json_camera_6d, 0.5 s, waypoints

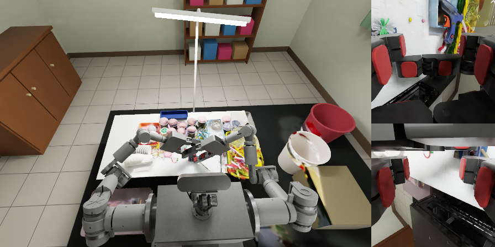R 29 246 1208, -71 46 54, 70 41 58, 106. L 101 199 1235, 82 31 47, 57 -52 -64, 106. Camera 1184, -1 -62 -79
{"right": {"position": [0.029, 0.246, 1.208], "rotation": [-0.042, -0.788, 0.614, 0.703, 0.413, 0.579], "gripper": 0.106}, "left": {"position": [0.101, 0.199, 1.235], "rotation": [-0.045, -0.797, 0.603, 0.566, -0.518, -0.642], "gripper": 0.106}}

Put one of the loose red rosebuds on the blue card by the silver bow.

{"right": {"position": [0.025, 0.247, 1.208], "rotation": [-0.044, -0.785, 0.618, 0.696, 0.420, 0.582], "gripper": 0.106}, "left": {"position": [0.097, 0.200, 1.235], "rotation": [-0.033, -0.793, 0.609, 0.561, -0.519, -0.645], "gripper": 0.106}}
